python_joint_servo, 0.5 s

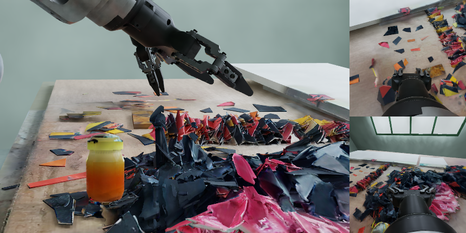R joints -109 41 55 125 48 -34 -6, 421 -342 169, 79 22 -58, 26 -96 0, 102. L joints 21 -5 47 -111 -93 41 -17, 411 355 58, 34 -12 -93, -31 -95 1, 58. Camera 236 -1100 284, 14 97 -20, 99 -14 1
right.servo_j([-1.898, 0.710, 0.953, 2.189, 0.838, -0.598, -0.100])
right.gripper.move(0.102)
left.servo_j([0.370, -0.089, 0.816, -1.936, -1.616, 0.723, -0.293])
left.gripper.move(0.058)

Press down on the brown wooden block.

left.servo_j([-0.131, -0.120, 1.329, -1.752, -1.086, 0.676, 0.312])
left.gripper.move(0.060)
